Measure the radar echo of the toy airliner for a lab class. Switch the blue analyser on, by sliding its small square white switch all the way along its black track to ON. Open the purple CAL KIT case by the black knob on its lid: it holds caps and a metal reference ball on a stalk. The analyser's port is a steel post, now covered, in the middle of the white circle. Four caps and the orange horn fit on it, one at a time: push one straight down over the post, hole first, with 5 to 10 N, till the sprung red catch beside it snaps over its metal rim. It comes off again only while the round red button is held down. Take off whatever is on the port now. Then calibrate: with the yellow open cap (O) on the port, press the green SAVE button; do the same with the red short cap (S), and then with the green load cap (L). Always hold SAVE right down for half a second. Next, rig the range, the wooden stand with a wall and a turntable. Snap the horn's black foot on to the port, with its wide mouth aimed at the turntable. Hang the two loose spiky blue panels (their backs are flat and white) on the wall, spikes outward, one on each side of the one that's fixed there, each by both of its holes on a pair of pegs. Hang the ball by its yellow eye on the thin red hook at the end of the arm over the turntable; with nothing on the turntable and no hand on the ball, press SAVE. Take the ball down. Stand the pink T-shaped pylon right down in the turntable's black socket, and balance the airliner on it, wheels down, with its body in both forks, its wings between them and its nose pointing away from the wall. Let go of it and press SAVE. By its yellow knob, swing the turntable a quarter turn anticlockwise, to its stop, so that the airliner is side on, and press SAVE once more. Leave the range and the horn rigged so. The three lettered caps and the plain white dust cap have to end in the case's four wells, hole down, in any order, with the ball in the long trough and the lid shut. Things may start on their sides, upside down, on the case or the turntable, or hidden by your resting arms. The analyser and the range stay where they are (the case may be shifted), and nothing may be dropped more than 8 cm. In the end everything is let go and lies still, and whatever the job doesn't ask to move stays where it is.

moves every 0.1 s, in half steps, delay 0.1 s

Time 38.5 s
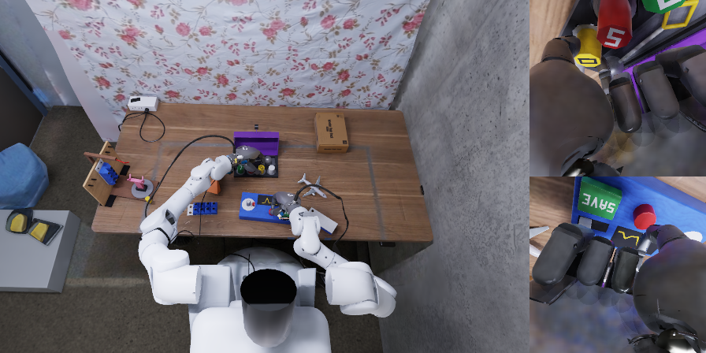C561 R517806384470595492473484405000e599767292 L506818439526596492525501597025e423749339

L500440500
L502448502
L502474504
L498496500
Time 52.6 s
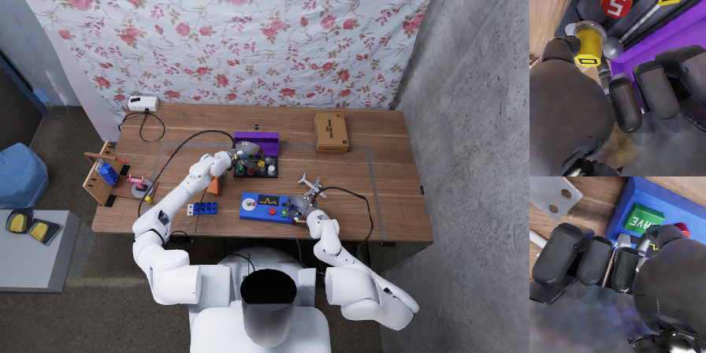C561 R532808382470595492473484405000e611759282 L506808438526596493524501597025e419748338

L502518502
L500514502
L500512502
L502512502
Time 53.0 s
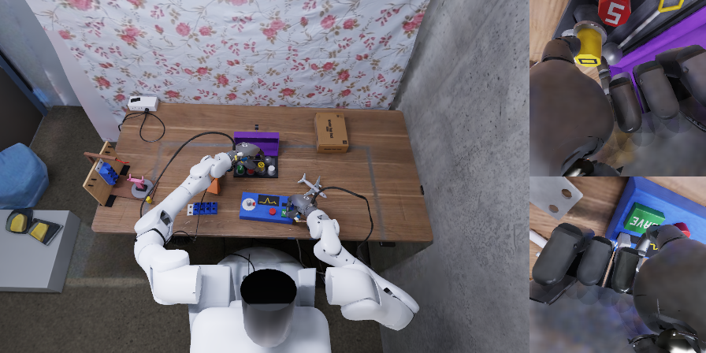C561 R533808382470595492473484405000e611759282 L506812439526596493524500597025e420748338

L502514502
L502510502
L502504502
L502498502
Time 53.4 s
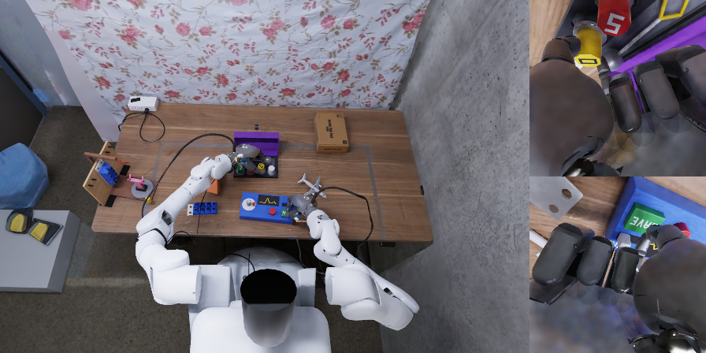C561 R533808382470595492473484405000e611759282 L506814438526596493524501597025e421749338

L502496502
L502496502
L500496502
L500496502
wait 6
L500506498
L500512496502500498490
L498516494
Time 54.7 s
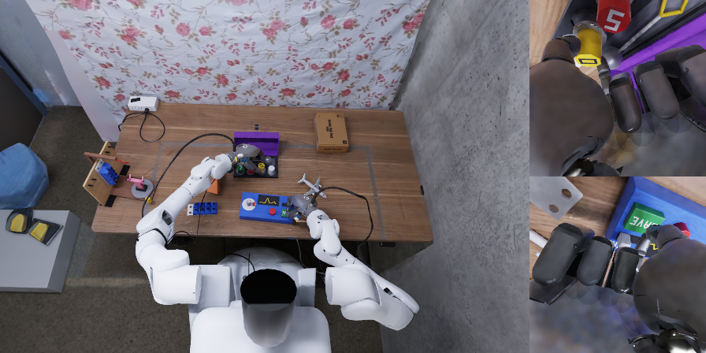C561 R533808382470595492473484405000e611759282 L506814439526596494524500597025e421749339

L497516492
L500510494
L500506496
L500506496
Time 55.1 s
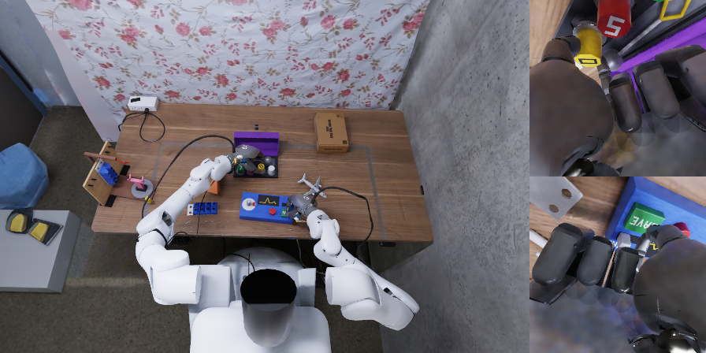C561 R533808382470595492473484405000e611759282 L506815439527596495524499597025e421749338

L500510496
L500512496
L500514498
L500512498
L500512498
L500510500
